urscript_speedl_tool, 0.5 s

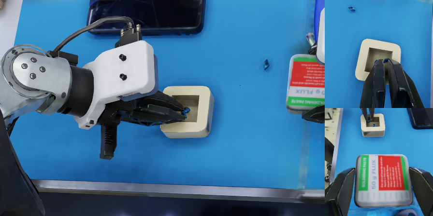R -25 629 266, -80 58 14, 17 0 98, 60. L -178 675 268, 69 72 -1, 2 -3 -100, 5. Camera 708, -25 90 37, 96 27 0

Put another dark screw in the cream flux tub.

speedl(in_tool([0.000, 0.000, 0.000, 0.00, 0.00, 0.00]), a=5) # right
rq_move(193) # right
speedl(in_tool([-0.001, -0.001, 0.000, 0.02, 0.01, -0.01]), a=5) # left
rq_move(255) # left
